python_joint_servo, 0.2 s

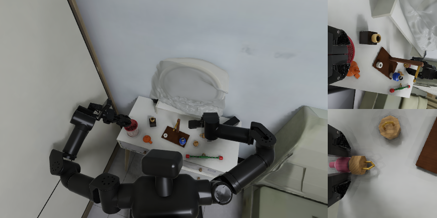R joints 69 -120 -64 -128 -19 72 62, 412 -308 15, 6 -15 -99, 99 -10 8, 28. L joints -57 62 -42 -93 39 30 -81, 474 219 129, -1 -82 -57, -99 -6 11, 1. Camera -157 -5 1175, 57 0 -82, -3 -100 -2
right.servo_j([1.203, -2.098, -1.122, -2.234, -0.334, 1.260, 1.082])
right.gripper.move(0.028)
left.servo_j([-1.000, 1.086, -0.741, -1.615, 0.687, 0.524, -1.416])
left.gripper.move(0.001)

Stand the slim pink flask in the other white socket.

right.servo_j([1.202, -2.098, -1.121, -2.233, -0.334, 1.259, 1.082])
right.gripper.move(0.000)
left.servo_j([-0.985, 1.086, -0.742, -1.615, 0.686, 0.507, -1.405])
left.gripper.move(0.000)
